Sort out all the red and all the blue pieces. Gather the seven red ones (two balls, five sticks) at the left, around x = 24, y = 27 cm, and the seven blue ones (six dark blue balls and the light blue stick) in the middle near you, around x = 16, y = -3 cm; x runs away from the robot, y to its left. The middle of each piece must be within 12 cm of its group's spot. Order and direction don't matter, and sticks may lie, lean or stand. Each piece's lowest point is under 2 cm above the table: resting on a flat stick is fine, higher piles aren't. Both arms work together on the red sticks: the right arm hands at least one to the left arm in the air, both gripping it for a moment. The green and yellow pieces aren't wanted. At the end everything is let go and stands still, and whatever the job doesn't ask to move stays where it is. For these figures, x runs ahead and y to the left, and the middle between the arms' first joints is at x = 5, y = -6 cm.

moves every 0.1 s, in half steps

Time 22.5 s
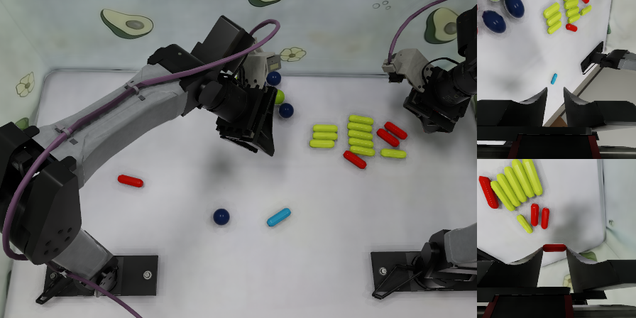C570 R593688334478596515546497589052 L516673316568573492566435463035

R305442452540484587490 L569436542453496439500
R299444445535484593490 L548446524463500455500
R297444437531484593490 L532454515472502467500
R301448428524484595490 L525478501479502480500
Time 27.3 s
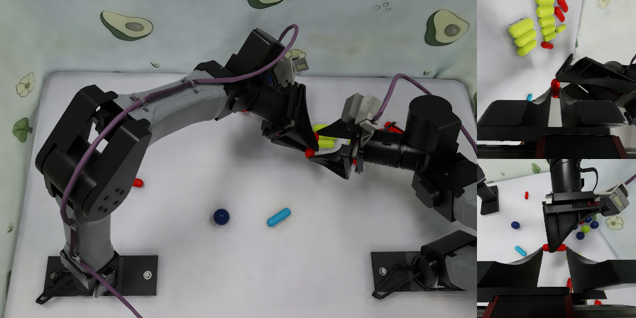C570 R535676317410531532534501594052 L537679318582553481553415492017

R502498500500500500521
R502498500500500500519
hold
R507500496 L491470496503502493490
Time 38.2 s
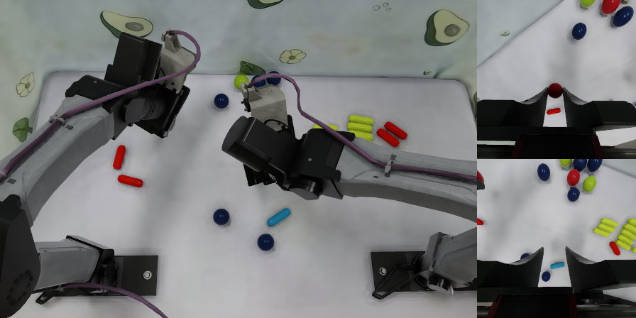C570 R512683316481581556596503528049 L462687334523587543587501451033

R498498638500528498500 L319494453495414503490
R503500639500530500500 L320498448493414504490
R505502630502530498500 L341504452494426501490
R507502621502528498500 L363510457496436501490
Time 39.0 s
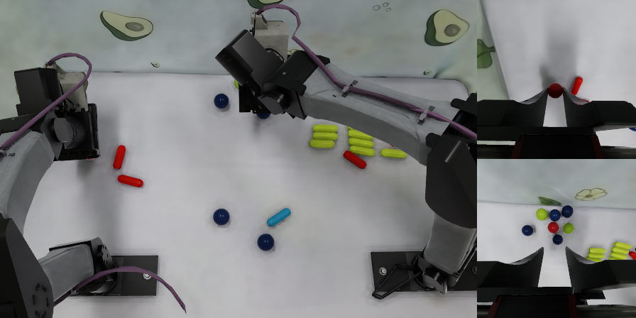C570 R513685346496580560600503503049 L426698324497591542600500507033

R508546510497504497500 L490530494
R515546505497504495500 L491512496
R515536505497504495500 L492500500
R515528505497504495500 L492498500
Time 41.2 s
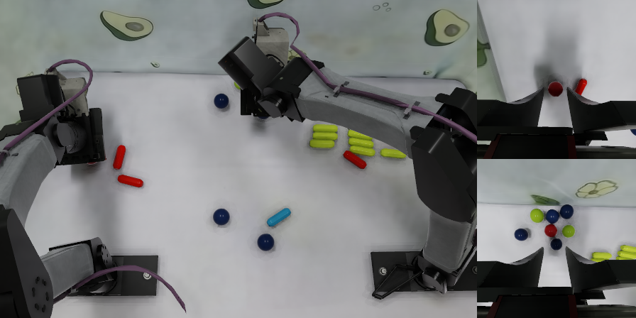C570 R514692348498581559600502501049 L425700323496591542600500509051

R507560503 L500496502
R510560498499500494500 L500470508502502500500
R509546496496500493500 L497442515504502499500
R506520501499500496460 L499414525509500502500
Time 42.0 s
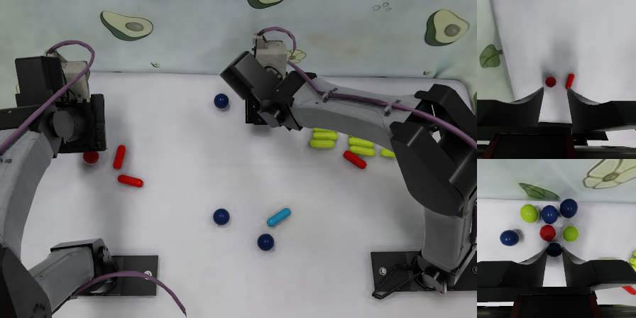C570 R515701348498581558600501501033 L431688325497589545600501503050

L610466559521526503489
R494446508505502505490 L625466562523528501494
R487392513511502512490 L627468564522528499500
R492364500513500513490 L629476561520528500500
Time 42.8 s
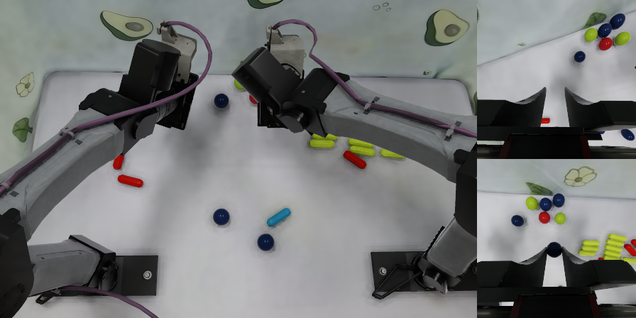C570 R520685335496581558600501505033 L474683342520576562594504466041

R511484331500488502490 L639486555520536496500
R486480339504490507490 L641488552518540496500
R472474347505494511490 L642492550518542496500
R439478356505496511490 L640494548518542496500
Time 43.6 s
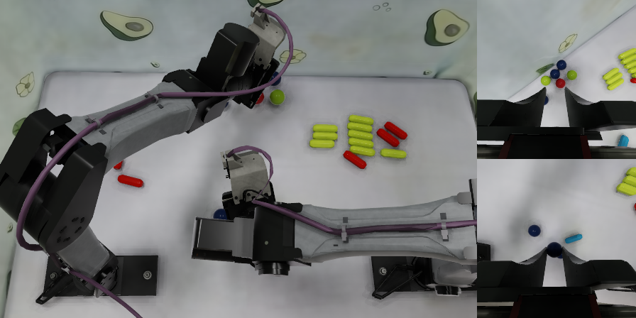C570 R505689283489583554597497524033 L510682356545562564578507438041

R418528445504506518490 L537538500501518504500
R458546477505508511490 L520548496497514505500
R486556493505506505490 L515552495497510505500
R500538498505504503490 L510546492495510505500
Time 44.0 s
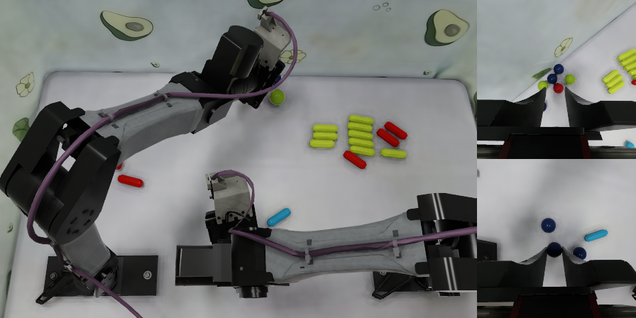C570 R498698279487583554598501522033 L513685357548560564576508436041

R507526496 L508542490495508505500
R499506496 L510532490495508505500
R495498497 L510528492495508505500
R495496497 L508528492495508505500
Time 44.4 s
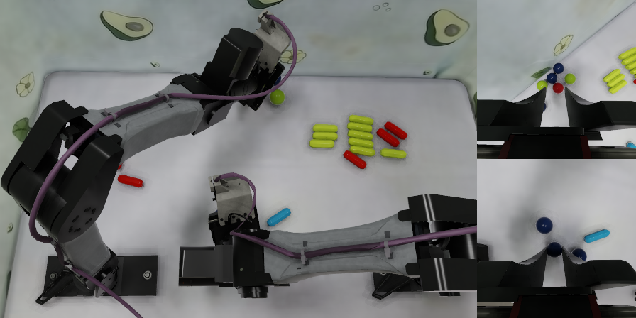C570 R499701279488583554598500521033 L513686357548561563576508435041

R497496497 L508528492495508505500
R497496497 L508522492497508505500
R497496497 L507510494
R497498497 L505502497
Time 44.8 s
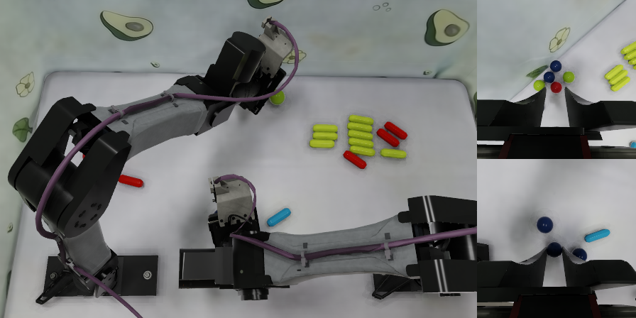C570 R499700279487582555598501522033 L513690355549563561574508433041

hold
hold
hold
hold
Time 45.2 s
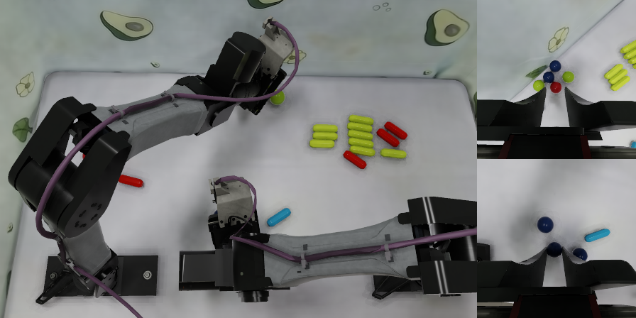C570 R499700279487582556598501521033 L514690355549563560573508432041

R498498498500500500514 L500508502
R498496498500500500512 L499516504
R498494498500500500510 L494542508500498498500
R496494499 L488562509500496500500
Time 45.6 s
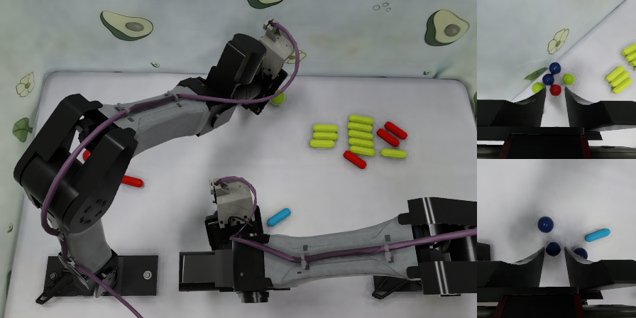C570 R499700279487582556598501521045 L515692357550561561573508432041

R487450499500500508500 L482566502
R477408499499500515500 L481556498495496503500
R478384503500500518500 L486526501
R481368506499502523500 L489508505
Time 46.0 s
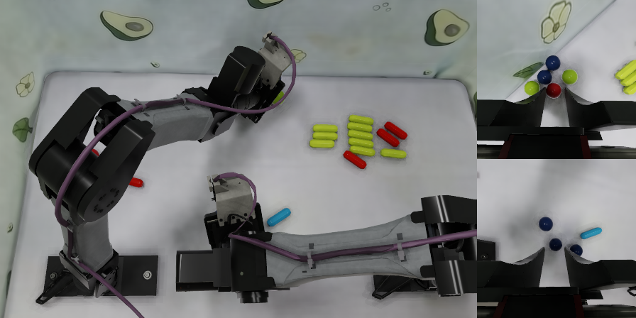C570 R500695279488582556598499521044 L514700356549563560573508432041

R519404522502510516500 L492504502500498500460
R550446538502516510500 L497504497500500500460
R583472557503524505522 L497504497500500500468
R607484574504532501522 L496504499500498500467
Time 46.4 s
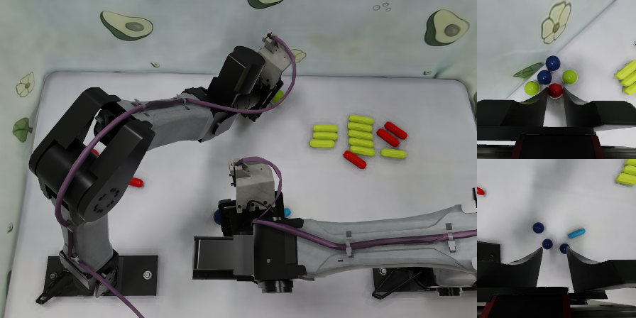C570 R508686284490581558599502514060 L514700356549563560573508432033

R615478581507536503512 L500470508505498495467
R615476581507538505500 L504434516510498492490
R615478583510538506500 L501398514510494492490
R613480583510538506500 L499364513512492491490
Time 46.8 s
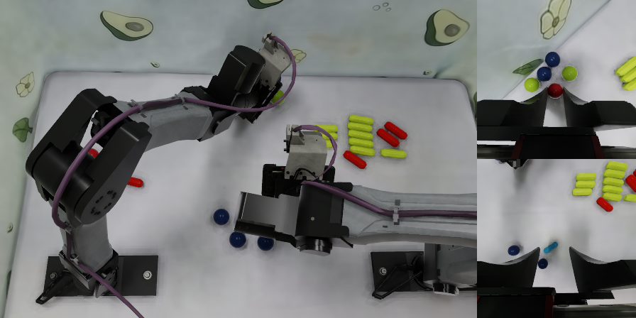C570 R528685297504579562600501493066 L513699354547567558573508432033

R615482581509536504500 L476364495508486492490
R615484581509534504500 L451384472503482495490
R616484578510532500500 L409424443493474504490
R620486578509530496500 L380458422483468508490
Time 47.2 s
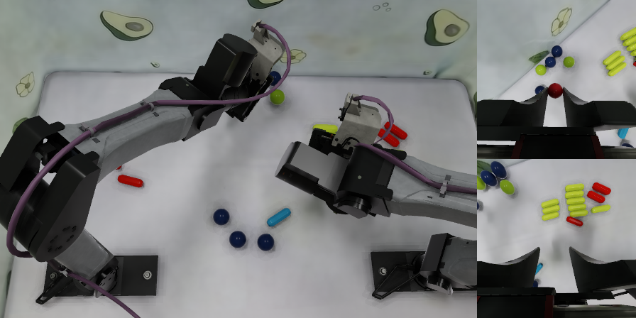C570 R544685309515576563596504472066 L507686348544569557575507434033

R620488576507530494500 L358482409476462512490
R621490573507528494500 L353488410476460512490
R621492571506528492500 L355488410477460507490
R624492568504526491500 L360490407475462506490
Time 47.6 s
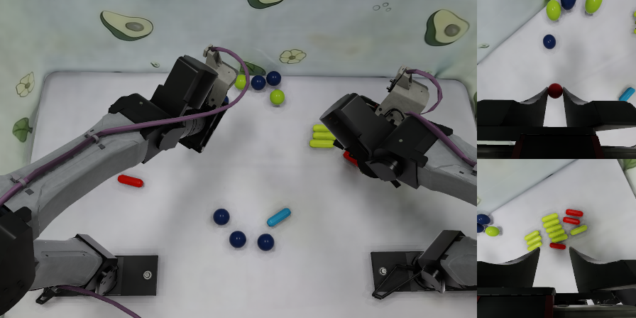C570 R566684325531573561586506450066 L480686327524585546584505446033

R619500563499524488500 L362496404475462506490
R613506556495522489500 L363502404475464506490
R587502548496514491500 L363508402475466506490
R565500541496510493500 L365510403472468504490
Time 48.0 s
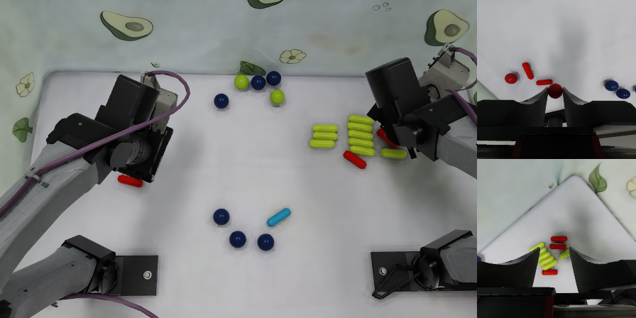C570 R584685335544570556577503436066 L455687309509594532594502465033

R535512521495502497500 L387518419478476503490
R520524506494498499500 L408526430482484502490
R510530498494496499500 L445546457490496500490
R506536492492496500500 L470560478494502499490
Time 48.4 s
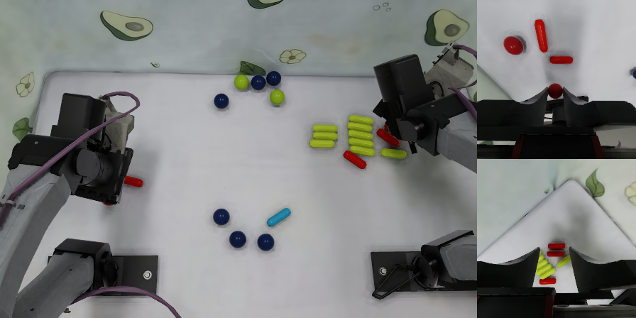C570 R587688337546569555576501435066 L441693299505598522597501476033

R505524495494496501500 L488556492
R503512495 L494546493
R503504497 L497528495
L497514497
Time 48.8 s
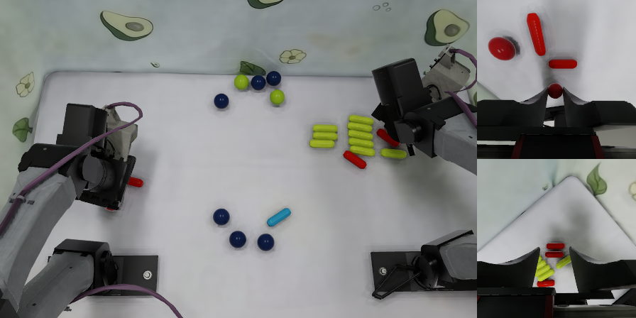C570 R587690337546570555576500435066 L440699298506598520596500473033

L498506498
L496504499
L496504499
L498502498
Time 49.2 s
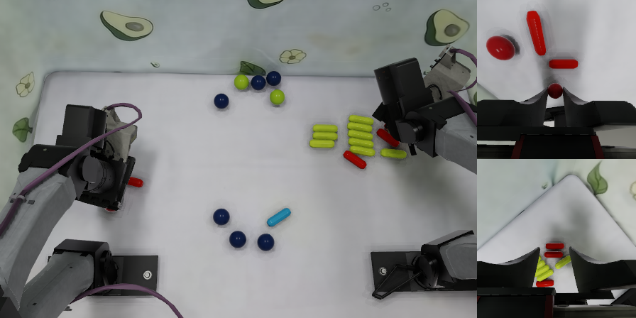C570 R587691336546571554577500436066 L440700298506598520596500474033

hold
hold
R500496500
R500496500
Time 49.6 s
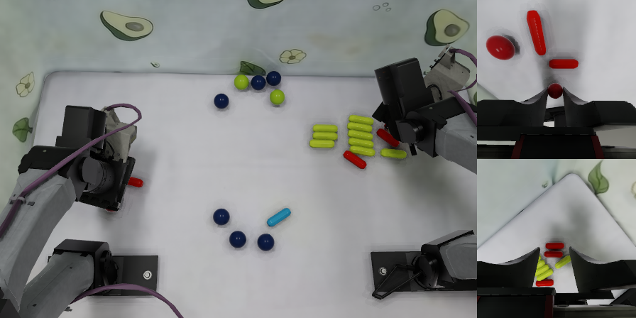C570 R587691336545571554577500436066 L440700298506598520596500474033

R500496502
R500496502
hold
hold
hold
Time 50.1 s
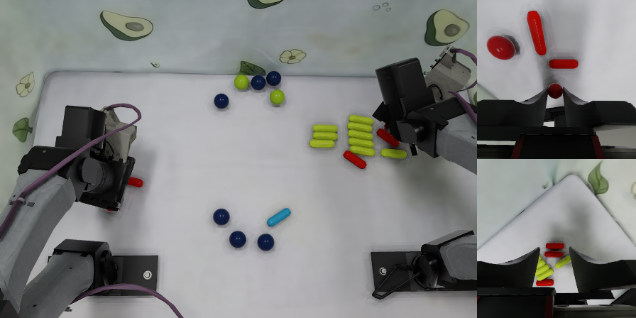C570 R587691337545571554577500436066 L440700298506598521596500474033

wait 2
R500506502 L500498500502498500520
R502512502 L500498502502498500520
R504540499 L500498502500500500518
R505566497
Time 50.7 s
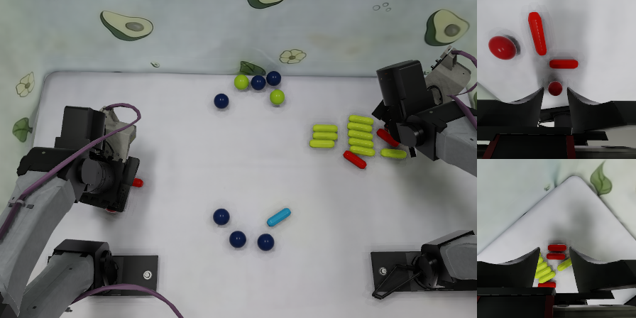C570 R587693338544569558577505436066 L440700298506597522597500474052

R506568490493498495500 L499492504500500500500
R507558486488498494500 L500484510502500500500
R504534491491498496500 L500476510
R503520495493498495500 L501468512
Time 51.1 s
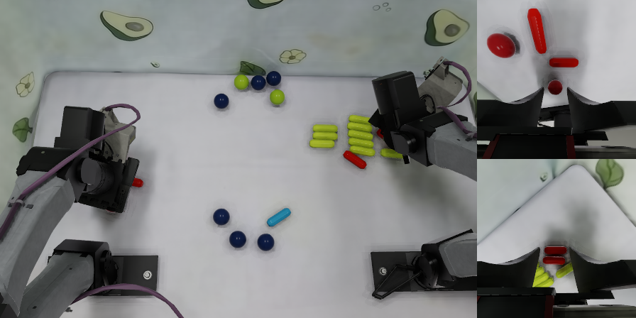C570 R588699338544569557577503436066 L439699297506598520597500474052

R501518494493500497500 L502462516
R498518492493500497500 L502460518508500500500
R498518492493500497500 L502460516508500500500
R499516494493500497500 L502458516508500500500
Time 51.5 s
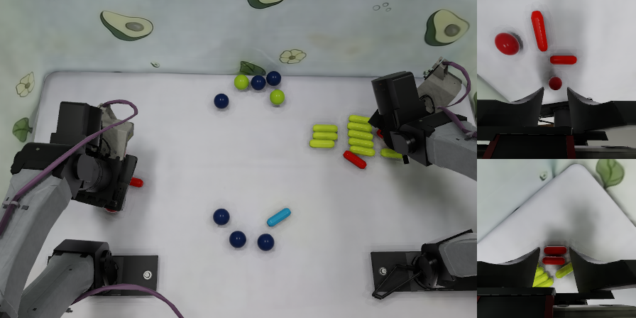C570 R588700337544570556577503436066 L439696297506598520597500475052

R499516494493500497460 L502458516506500501500
R499516494495500497460 L501458514506500501500
R499510496498500498460 L501458514506502501500
R501510496496500499460 L501460514506502501500
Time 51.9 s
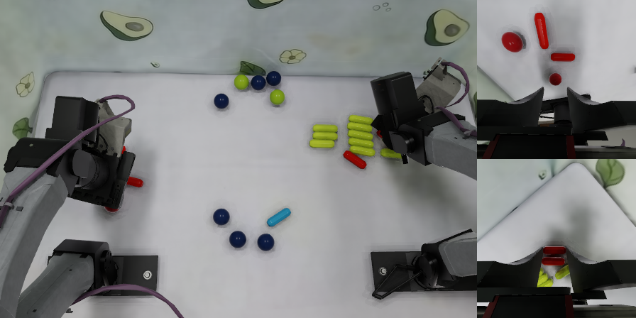C570 R588700337545570556577502436051 L439692297506598520597500475052

R497496503498500500460 L508462517506502499500
R494482510500500502490 L514466515505502497500
R490448508500498502490 L539464520501502485500
R483412508502494502490 L565460524497504476500
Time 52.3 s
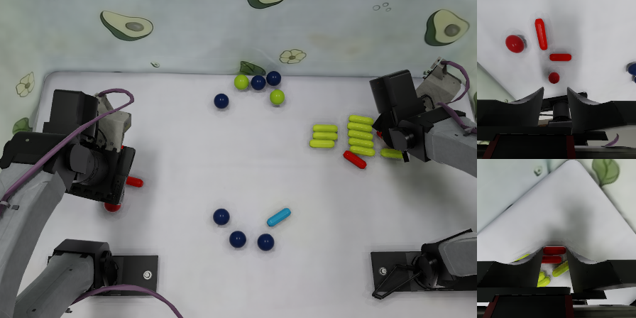C570 R589699335547572551576495436051 L442688299509598520597497475052

R462402504513476501490 L599454531490506463483
R439400503521458501490 L624450533485506452483
R411418487524432499490 L641446536481506445490
R393436473523412495490 L652444536481506441500
